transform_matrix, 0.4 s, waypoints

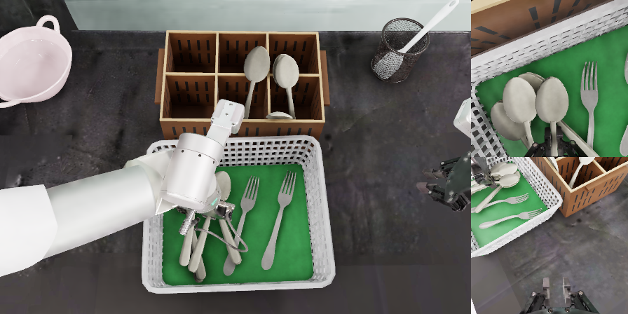R 441 -278 163, 30 57 -76, 88 -47 0, 18. L 424 60 40, 13 -3 -99, -25 -97 0, 7. Camera 152 4 873, 41 2 -91, 2 -100 -1
right matrix: 0.362 0.882 0.301 0.441 0.673 -0.471 0.570 -0.278 0.645 -0.004 -0.764 0.163; gripper: 0.018
left matrix: 0.958 -0.254 0.132 0.424 -0.251 -0.967 -0.034 0.060 0.137 -0.001 -0.991 0.040; gripper: 0.007

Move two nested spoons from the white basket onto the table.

right matrix: 0.362 0.882 0.302 0.441 0.673 -0.472 0.570 -0.278 0.645 -0.003 -0.764 0.163; gripper: 0.019
left matrix: 0.932 -0.257 0.258 0.422 -0.237 -0.966 -0.103 0.061 0.275 0.035 -0.961 0.112; gripper: 0.000
